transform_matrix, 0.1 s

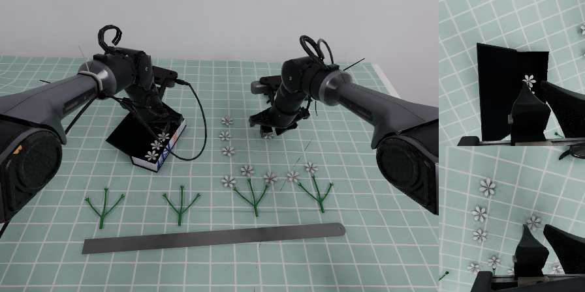R 487 -120 34, 25 8 -96, 23 -97 -2, 35. L 478 161 55, 26 -9 -96, -35 -94 -1, 28. Camera 26 34 542, 63 -3 -78, -1 -100 4
right matrix: 0.941 0.226 0.251 0.487 0.213 -0.974 0.079 -0.120 0.262 -0.021 -0.965 0.034; gripper: 0.035
left matrix: 0.900 -0.352 0.258 0.478 -0.340 -0.936 -0.091 0.161 0.273 -0.006 -0.962 0.055; gripper: 0.028

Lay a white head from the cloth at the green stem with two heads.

right matrix: 0.941 0.215 0.261 0.491 0.205 -0.977 0.066 -0.122 0.269 -0.009 -0.963 0.034; gripper: 0.036
left matrix: 0.902 -0.358 0.243 0.478 -0.343 -0.934 -0.101 0.159 0.263 0.008 -0.965 0.051
